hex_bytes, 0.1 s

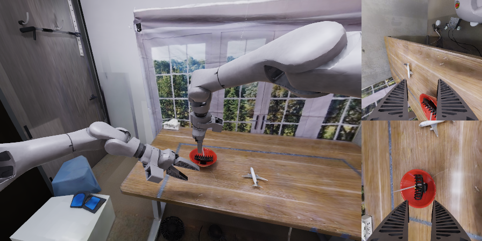R 100 447 643, 8 93 35, -20 36 -91, 58. L 39 482 488, 80 59 14, -60 79 13, 73. Base. Camera 616, 0 42 91, 100 1 0

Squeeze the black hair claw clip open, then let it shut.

done
